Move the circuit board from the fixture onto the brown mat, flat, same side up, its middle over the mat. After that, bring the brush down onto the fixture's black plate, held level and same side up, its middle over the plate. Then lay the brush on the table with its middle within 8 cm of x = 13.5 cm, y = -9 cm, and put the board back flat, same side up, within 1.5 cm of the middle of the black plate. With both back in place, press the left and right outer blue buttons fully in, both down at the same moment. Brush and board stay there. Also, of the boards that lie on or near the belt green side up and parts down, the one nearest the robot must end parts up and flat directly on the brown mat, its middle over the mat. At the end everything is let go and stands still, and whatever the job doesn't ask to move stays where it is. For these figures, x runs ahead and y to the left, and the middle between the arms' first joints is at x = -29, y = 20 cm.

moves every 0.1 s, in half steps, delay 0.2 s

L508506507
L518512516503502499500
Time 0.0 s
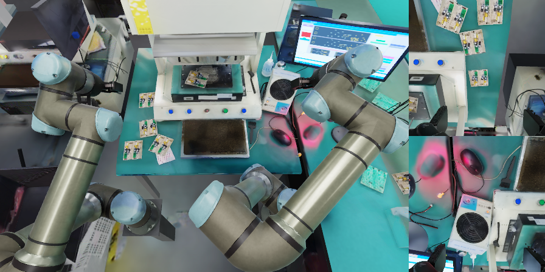C561 R590665391500586551400501498087 L408666391500586551400500499087

L543526537506506500500
L559538552509508499500
L583552570511510499500
L593560579513512498500
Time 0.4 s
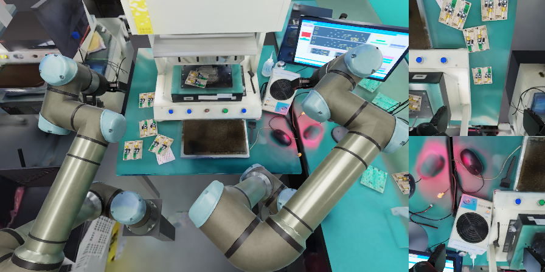C561 R590665391500586551400501498087 L413668395501585553400501501087

L601564586515514498500
L599564585515514498500
L599564585515512498500
L599564585513512498500
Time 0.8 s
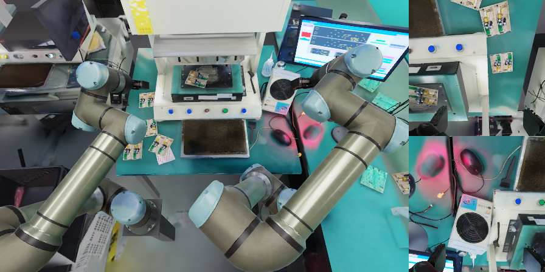C561 R590665391500586551400501498087 L430679409507580560400502509087

L599566585513512498500
L599566585513514498500
L600566584515514498500
L600564584515514498500
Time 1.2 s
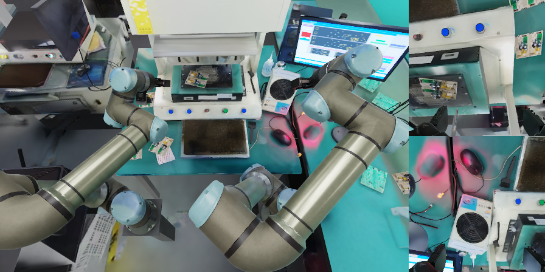C561 R590665391500586551400501498087 L448691425513574566401502517087

L600564584515512498500
L599564585513512498500
L589556576513512498500
L580550567511510499500
